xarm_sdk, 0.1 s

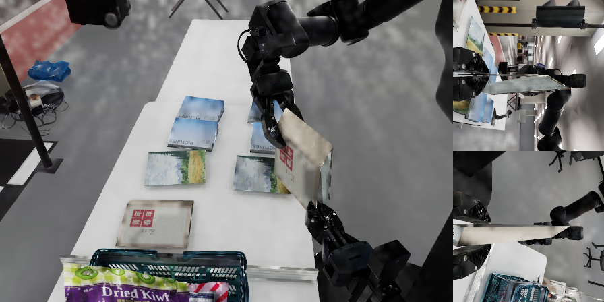R 325 -27 277, -29 74 -60, 93 37 0, 29. L 281 113 211, 38 -92 10, -92 -38 0, 2. Camera 443 616 764, 2 -78 -63, -100 -3 0
right.set_servo_cartesian([324.7, -27.2, 276.5, 179.9, -53.1, 111.5])
right.set_gripper_position(246)
left.set_servo_cartesian([281.1, 113.2, 211.2, 1.3, -84.1, 111.2])
left.set_gripper_position(19)

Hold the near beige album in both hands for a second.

right.set_servo_cartesian([323.3, -25.1, 275.1, 179.8, -53.2, 111.7])
right.set_gripper_position(107)
left.set_servo_cartesian([279.9, 111.4, 211.4, -0.1, -84.1, 112.1])
left.set_gripper_position(0)
